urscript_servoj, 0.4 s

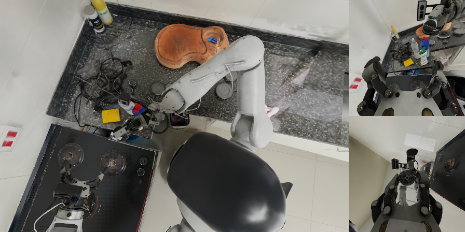R joints -130 52 135 -122 98 -38 -5, 403 61 380, 37 91 18, 24 9 -97, 43. L joints 110 9 -121 -110 17 -41 10, 434 194 366, 41 -90 -15, -88 -35 -32, 120. Camera 197 -8 1010, 11 -17 -98, -83 -56 0
servoj([-2.2722, 0.9162, 2.3505, -2.1233, 1.7107, -0.6568, -0.0842]) # right
rq_move(164) # right
servoj([1.9144, 0.1545, -2.1176, -1.9123, 0.3027, -0.7150, 0.1742]) # left
rq_move(0) # left

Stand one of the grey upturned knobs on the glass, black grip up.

rq_move(200) # right
servoj([1.9322, 0.3871, -2.0297, -1.8737, 0.3266, -0.7521, 0.4924]) # left
